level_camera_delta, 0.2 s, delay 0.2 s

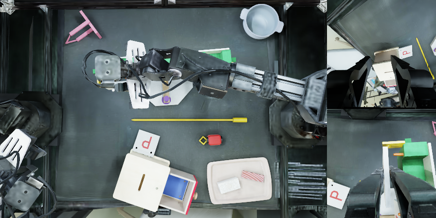R -131 592 89, -71 70 -7, -7 2 100, 7. L -315 571 -103, 20 97 -14, 54 1 84, 32. Camera 862, -1 100 4, 100 1 0

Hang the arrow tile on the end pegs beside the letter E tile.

R494504505500500499493 L500500500500500500499
